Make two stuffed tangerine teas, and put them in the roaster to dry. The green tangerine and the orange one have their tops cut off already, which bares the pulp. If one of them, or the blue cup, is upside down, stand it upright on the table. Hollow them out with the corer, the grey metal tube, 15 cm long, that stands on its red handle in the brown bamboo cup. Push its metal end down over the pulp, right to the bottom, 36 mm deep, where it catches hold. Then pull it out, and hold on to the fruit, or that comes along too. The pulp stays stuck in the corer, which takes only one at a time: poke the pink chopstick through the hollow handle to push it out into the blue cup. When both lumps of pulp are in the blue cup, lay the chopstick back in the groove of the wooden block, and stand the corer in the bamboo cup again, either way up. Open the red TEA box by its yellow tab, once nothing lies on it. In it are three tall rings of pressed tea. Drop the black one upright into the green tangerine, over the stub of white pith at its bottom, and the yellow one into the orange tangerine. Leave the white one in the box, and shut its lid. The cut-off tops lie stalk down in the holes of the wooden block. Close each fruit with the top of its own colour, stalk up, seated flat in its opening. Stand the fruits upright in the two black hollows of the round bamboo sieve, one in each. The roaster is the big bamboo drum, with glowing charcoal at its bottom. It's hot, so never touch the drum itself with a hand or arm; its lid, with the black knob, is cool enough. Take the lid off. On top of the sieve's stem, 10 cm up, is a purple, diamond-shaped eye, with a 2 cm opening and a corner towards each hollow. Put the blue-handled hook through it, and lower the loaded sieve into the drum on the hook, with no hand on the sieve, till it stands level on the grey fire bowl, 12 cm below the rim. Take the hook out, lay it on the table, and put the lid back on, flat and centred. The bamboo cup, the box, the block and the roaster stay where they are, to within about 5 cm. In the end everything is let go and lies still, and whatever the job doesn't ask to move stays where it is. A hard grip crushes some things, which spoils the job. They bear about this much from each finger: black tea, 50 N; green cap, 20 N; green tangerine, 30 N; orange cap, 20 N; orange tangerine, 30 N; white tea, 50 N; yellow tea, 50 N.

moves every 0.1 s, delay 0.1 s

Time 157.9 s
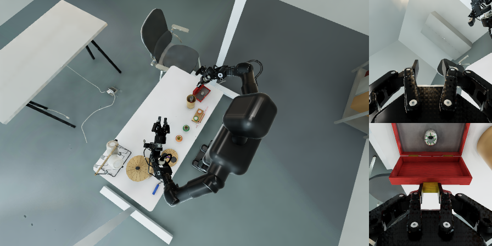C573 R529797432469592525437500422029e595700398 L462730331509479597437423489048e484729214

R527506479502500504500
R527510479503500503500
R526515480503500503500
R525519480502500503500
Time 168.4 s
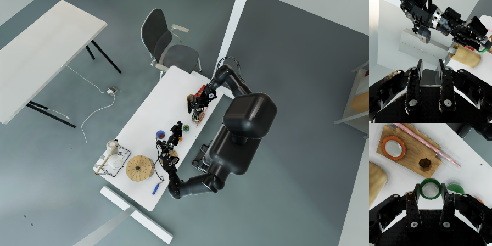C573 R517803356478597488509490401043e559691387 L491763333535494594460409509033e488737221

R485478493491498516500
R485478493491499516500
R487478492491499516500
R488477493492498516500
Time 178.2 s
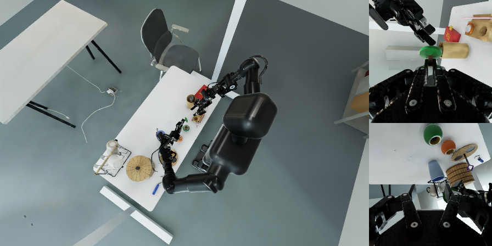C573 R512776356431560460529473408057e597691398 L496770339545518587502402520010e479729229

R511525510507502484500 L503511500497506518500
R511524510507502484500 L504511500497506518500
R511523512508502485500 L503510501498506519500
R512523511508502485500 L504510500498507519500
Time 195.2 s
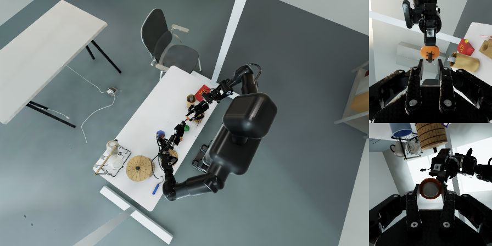C573 R503755336423510438559476423043e595707397 L498757332546499589474404513030e480728221

L504499507
L503500507
L503500507
L502500505
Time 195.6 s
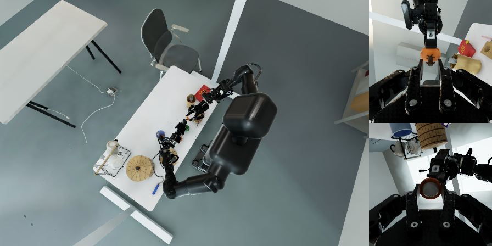C573 R503755336423510438559476423043e595707397 L500757334546499589474404512030e480728223

L502500503
L501500502
L501500502500500500495
L501499501500500500495
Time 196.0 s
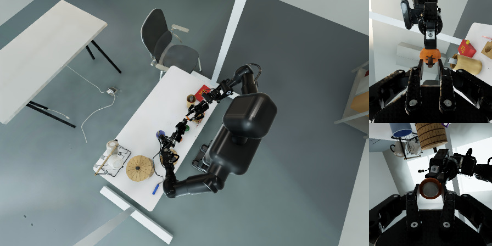C573 R503755336423510438559476423043e595707397 L500757335546499589474404512029e480729224

L500500501500500500492
L500500500500500500492
L500500500500500500492
L501499500500500500492
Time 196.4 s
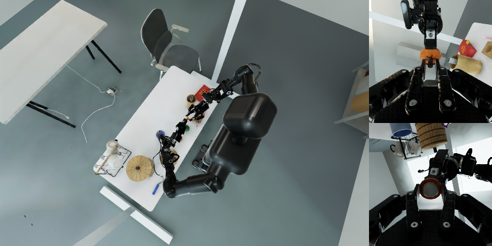C573 R503755336423510438559476423043e595707397 L500757336546499589474404512019e480729224

L501499500500500500492
L500500500500500500493
hold
hold
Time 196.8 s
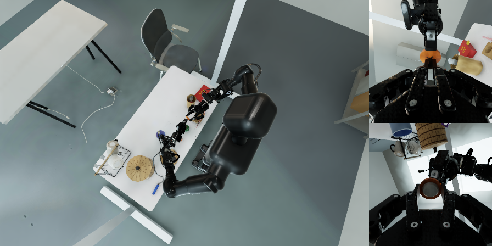C573 R503755336422510438559476423043e595707397 L501756336547499589474404512010e480729224

hold
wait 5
R500500500500500500515
R500500500500500500515
R500500500500500500511
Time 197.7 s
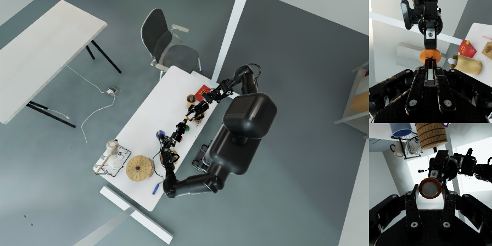C573 R503755336423510438559476423051e595707397 L500757336546499589474404512010e480729224

hold
hold
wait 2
R511498510 L497500493
R522497519 L493501486500500501500
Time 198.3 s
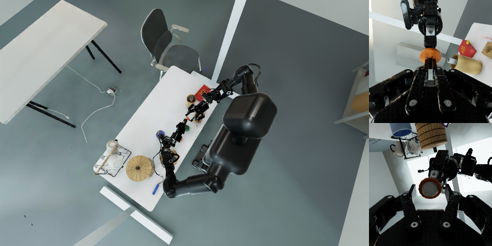C573 R504755337423509437560476423057e596706397 L500757335546499589474404512010e480729224

R522499530503504497500 L493507484498503508500
R517500534505507494500 L495512487496505514500
R510500536507510492500e530480497 L495512492495506517500
R504501537509511492500e527481496 L497513494495506518500
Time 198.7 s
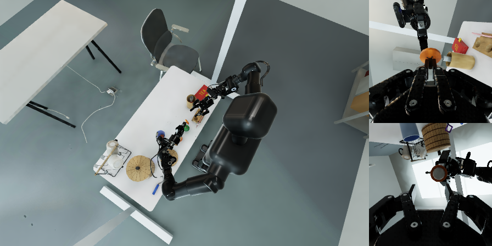C573 R511755347420517442554477419057e605699397 L499760330551508586488402516010e479726221

R505502536509512491500 L498513495495507518500
R505501535510512491500 L498514495495507518500e490483505
R505497534510511492500 L497513495496507518500e490482506
R505497534509511492500 L496511495496508519500
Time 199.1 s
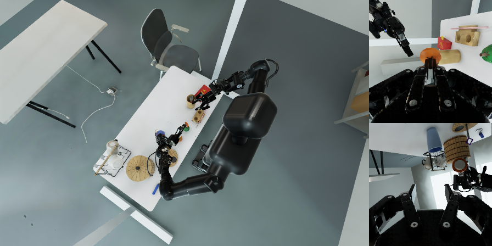C573 R514757362416535459536481409057e614691395 L498767328554528579515404523010e476720222

R505497531509510493500 L495512495496507518500
R506497527508509494500 L496513495496507518500
R504497519506507496500 L496515495495508518500
R503498513504505498500 L495514495496508518500
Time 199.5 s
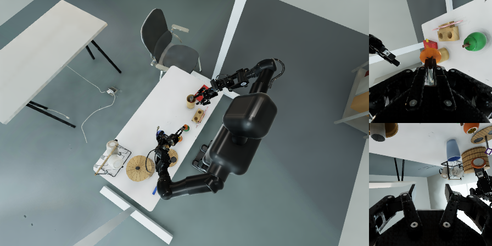C573 R517757373416548475522489403057e620685392 L497773325553546571542413525010e474715224

R501498506 L495514495496508518500
R500498502 L496514495496508518500
R499498500 L495514495496508518500
L496514495496508517500
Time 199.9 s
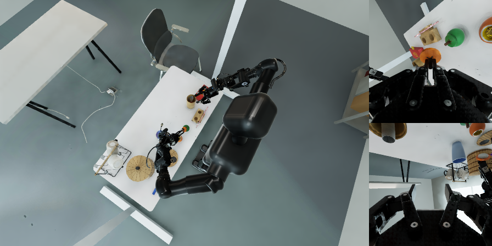C573 R517756375416550479519491402057e621684391 L494779323545563563566429523010e472712226

L496514495497508517500
L496514495497508517500
L496515495496508517500
L496514495496509517500
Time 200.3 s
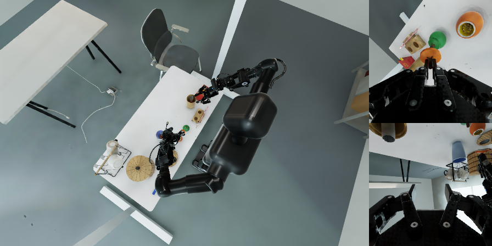C573 R517756376416550479519491402057e621684391 L491787320532578554586452517010e471710228

L495514495496509518500
L495514495497509518500
L496513495497508515500
L497511496497507512500
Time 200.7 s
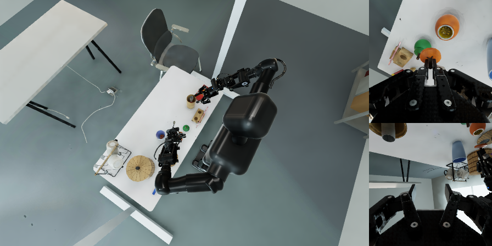C573 R517756376416550479519491402057e621684391 L489792318519586547596474509010e471709231

L497508497498506510500
L500505499499504506500
L500504499499503505500
L498505499499503506500
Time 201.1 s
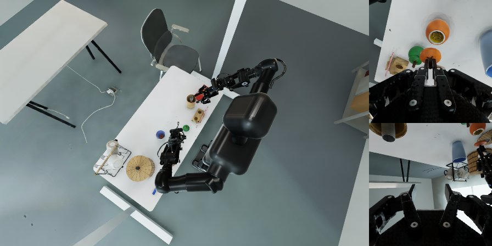C573 R517756376416550479519491402057e621684391 L488795316511589544599486503010e471709233

L498506498499503507500
L498506498499504507500
L500506498499504507500e499497507
L500503499499502504500
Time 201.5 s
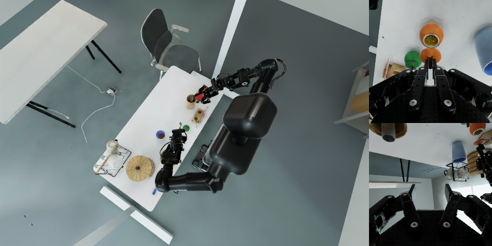C573 R517756376416550479519491402057e621684391 L486798315504590543600496498010e471709234

hold
hold
hold
hold
